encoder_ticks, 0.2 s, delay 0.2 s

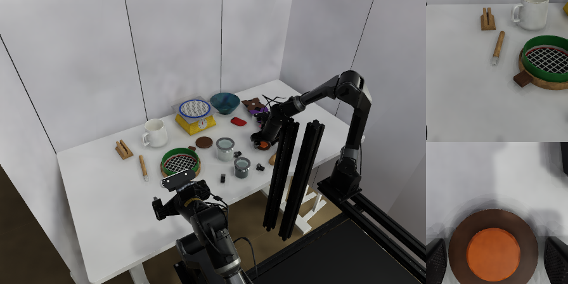R joints 32 98 -48 -30 35 73, 301 -185 13, 33 -9 -94, -28 -96 0, 68. L joints -2 0 -30 2 62 -2, 110 308 205, 87 -2 -48, -2 -100 0, 100. Camera -393 497 848, 64 -40 -66, -53 -85 0
2416,3159,1504,1711,2441,2874,68,2020,2043,1707,2072,2754,2030,100

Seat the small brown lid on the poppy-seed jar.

2416,3113,1461,1776,2518,2803,51,2020,2043,1707,2072,2755,2030,100
